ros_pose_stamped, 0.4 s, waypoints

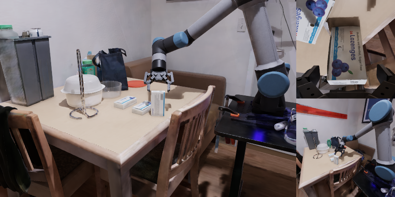R 484 281 114, -30 64 -71, -91 -42 1, 85. Camera 45 1229 446, 44 -83 -34, -89 -46 0
pose: {position: {x: 0.4836, y: 0.2806, z: 0.1144}, orientation: {x: -0.777, y: 0.499, z: 0.325, w: 0.204}}
gripper: {position: 0.0847}

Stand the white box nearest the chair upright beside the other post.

pose: {position: {x: 0.4872, y: 0.2761, z: 0.1322}, orientation: {x: -0.778, y: 0.499, z: 0.322, w: 0.205}}
gripper: {position: 0.0845}
